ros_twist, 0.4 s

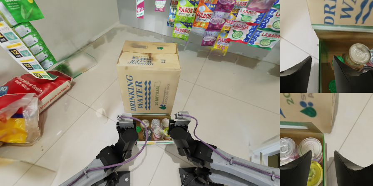R 233 -119 129, 95 -2 -31, -3 -100 -1, 40. L 233 125 138, 95 -4 -30, -3 -100 2, 38. Camera -81 65 797, 63 -1 -78, -5 -100 -2

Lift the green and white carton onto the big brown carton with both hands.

right_twist: {linear: {x: -0.012, y: -0.002, z: -0.090}, angular: {x: 0.00, y: -0.01, z: -0.02}}
right_gripper: {position: 0.040}
left_twist: {linear: {x: 0.001, y: -0.001, z: -0.080}, angular: {x: 0.00, y: -0.03, z: 0.00}}
left_gripper: {position: 0.037}
